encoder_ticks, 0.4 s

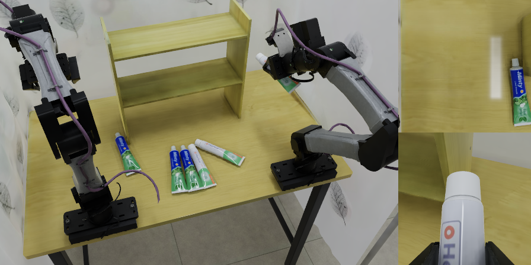R joints 13 36 52 -53 -2 -2, 213 -257 285, 77 21 -61, 26 -96 1, 29. L joints 13 75 90 -80 6 10, 273 354 312, 43 -1 -90, 1 -100 2, 90. Camera -598 202 939, 67 -19 -72, -28 -96 0
2192,2460,2635,1449,2027,2024,29,2191,2901,3073,1139,2113,2164,90

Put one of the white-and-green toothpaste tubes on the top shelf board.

2410,2618,2925,1328,2120,2121,22,2191,2901,3073,1139,2113,2164,90
